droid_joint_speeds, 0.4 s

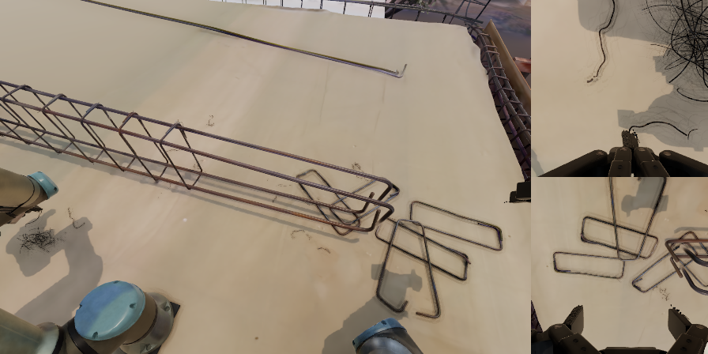R joints 46 -126 108 -94 -70 -41, 378 -405 418, 48 2 -88, -3 100 1, 87. L joints 155 -70 120 -161 -104 -13, 185 901 54, 36 20 -91, -92 27 -30, 1. Camera 1 -1 800, 59 19 -79, 30 -95 0

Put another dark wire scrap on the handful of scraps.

[0.00, 0.00, 0.00, 0.00, 0.00, 0.00, 0.00, 0.00, 0.07, 0.02, -0.09, 0.00, 0.00, 1.00]
